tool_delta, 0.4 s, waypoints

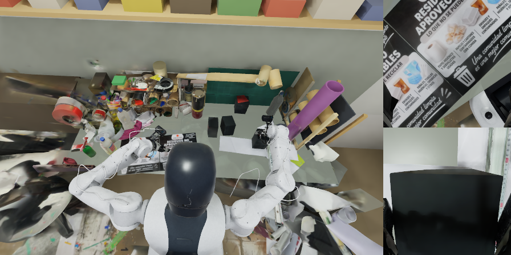R 541 1122 678, 5 87 50, 100 0 -10, 111. L -184 1062 551, 38 79 48, 79 0 -62, 119. Camera 1281, 1 84 54, 100 -1 0

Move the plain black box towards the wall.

R514501521502500497460 L500500500500500500501
